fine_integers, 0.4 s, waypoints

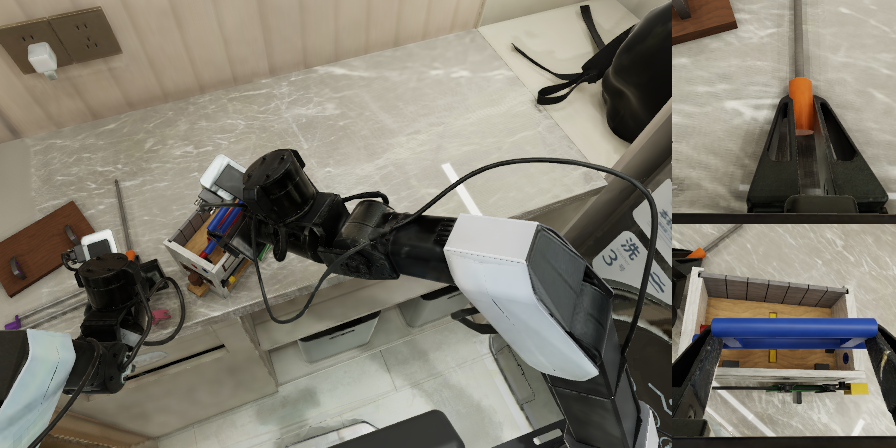R 443 40 166, 72 48 -50, 64 -74 21, 87. L 498 232 12, 86 6 -51, 8 -100 1, 14. Camera 81 10 675, 49 -16 -85, -31 -95 0
44343,3962,16621,-23655,-10430,-14636,8718,49838,23234,1179,-27038,-1110,-15316,1377

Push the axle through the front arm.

44342,3962,16622,-23655,-10436,-14636,4614,49846,23525,2087,-27014,-1078,-15332,0
